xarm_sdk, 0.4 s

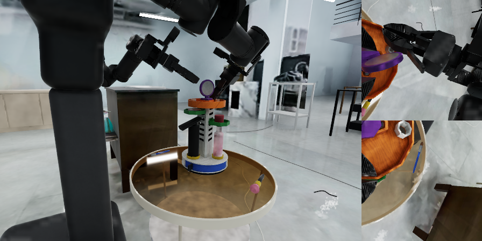R 517 -1 305, -33 53 -79, 85 53 1, 5. L 404 -26 383, 79 -31 -53, -37 -93 0, 35. Camera -2 -698 377, 44 87 -21, 89 -45 1
right.set_servo_cartesian([516.7, -0.9, 305.5, 179.6, -38.2, 122.5])
right.set_gripper_position(41)
left.set_servo_cartesian([403.7, -26.4, 382.8, -179.8, -57.8, -22.0])
left.set_gripper_position(316)

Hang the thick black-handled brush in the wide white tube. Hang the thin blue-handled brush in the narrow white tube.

right.set_servo_cartesian([520.7, -3.8, 327.7, 179.5, -38.0, 122.4])
right.set_gripper_position(199)
left.set_servo_cartesian([396.0, -6.6, 380.0, -176.0, -55.0, -38.8])
left.set_gripper_position(319)
